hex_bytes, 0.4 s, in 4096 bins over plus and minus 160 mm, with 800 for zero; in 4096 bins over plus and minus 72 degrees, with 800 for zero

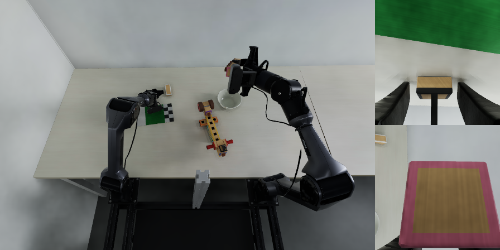R 171 524 526, -41 43 80, 5 -87 49, 31. L -230 917 701, -25 72 65, -93 0 -36, 51. Camera 934, 0 88 48, 100 0 0

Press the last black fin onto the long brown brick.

800800800800800800FFF81080680880180880C882
